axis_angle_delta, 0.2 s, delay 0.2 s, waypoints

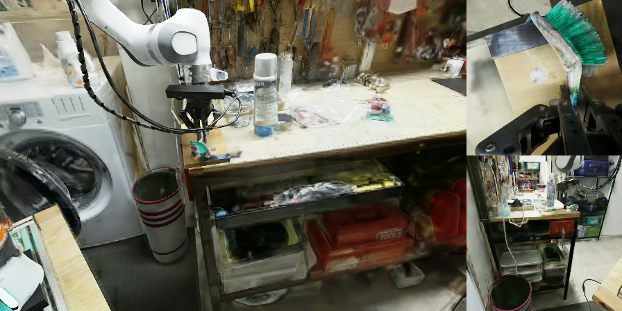R 547 5 39, -14 -12 -98, -66 75 0, 12. Camera 167 -582 428, 54 63 -55, 74 -67 -4

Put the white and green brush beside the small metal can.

position: -1.3 -1.5 3.0; rotation: 0.13 0.03 -0.99 8.0; gripper: 0.0
